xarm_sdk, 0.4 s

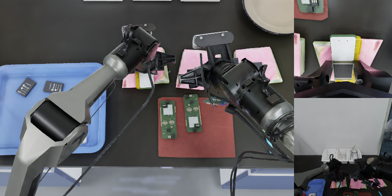R 354 -141 164, 52 9 -85, -16 99 0, 61. L 426 8 46, 25 -4 -97, -6 100 -5, 41. Camera 5 -2 854, 38 1 -93, 0 -100 -1
right.set_servo_cartesian([353.5, -141.4, 164.1, 179.8, 32.1, -170.8])
right.set_gripper_position(619)
left.set_servo_cartesian([426.4, 8.3, 45.6, -176.9, 14.2, -175.8])
left.set_gripper_position(413)

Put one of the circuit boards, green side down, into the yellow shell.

right.set_servo_cartesian([353.8, -141.6, 164.3, 179.8, 32.1, -170.8])
right.set_gripper_position(622)
left.set_servo_cartesian([435.0, 14.4, 67.6, -178.1, 18.7, -177.4])
left.set_gripper_position(0)
